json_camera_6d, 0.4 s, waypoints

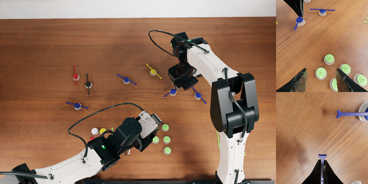R 162 -20 927, -4 48 88, 56 74 -38, 3. L 50 119 816, 64 -23 74, 61 73 -31, 39. Camera 897, -1 -38 -92
{"right": {"position": [0.162, -0.020, 0.927], "rotation": [0.831, -0.471, 0.296, 0.555, 0.739, -0.381], "gripper": 0.003}, "left": {"position": [0.050, 0.119, 0.816], "rotation": [0.467, -0.646, -0.604, 0.611, 0.729, -0.308], "gripper": 0.039}}

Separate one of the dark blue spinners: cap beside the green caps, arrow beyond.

{"right": {"position": [0.103, 0.056, 0.872], "rotation": [0.770, -0.556, 0.314, 0.637, 0.701, -0.321], "gripper": 0.000}, "left": {"position": [0.056, 0.089, 0.840], "rotation": [0.382, -0.635, -0.672, 0.647, 0.703, -0.296], "gripper": 0.040}}
